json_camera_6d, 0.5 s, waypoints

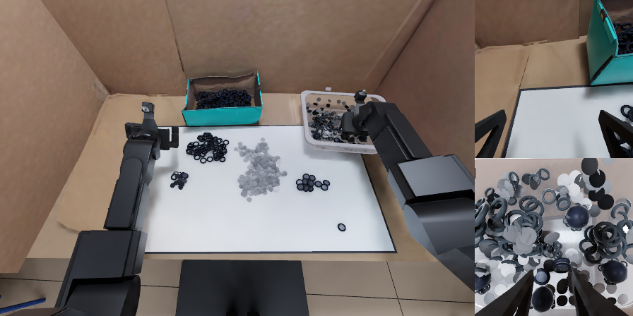R 396 -100 700, 3 16 99, 100 8 -5, 40. L -260 -96 629, -12 -47 87, 98 6 17, 99. Base. Camera 605, 0 -50 -87
{"right": {"position": [0.396, -0.100, 0.700], "rotation": [0.087, -0.984, 0.154, 0.996, 0.081, -0.046], "gripper": 0.040}, "left": {"position": [-0.260, -0.096, 0.629], "rotation": [0.132, -0.878, -0.460, 0.983, 0.058, 0.172], "gripper": 0.099}, "base": [0.000, 0.000, 0.000]}

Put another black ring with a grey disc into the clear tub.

{"right": {"position": [0.380, -0.100, 0.618], "rotation": [0.236, -0.970, 0.064, 0.961, 0.224, -0.162], "gripper": 0.041}, "left": {"position": [-0.260, -0.096, 0.629], "rotation": [0.132, -0.878, -0.459, 0.983, 0.058, 0.172], "gripper": 0.100}, "base": [0.000, 0.000, 0.001]}
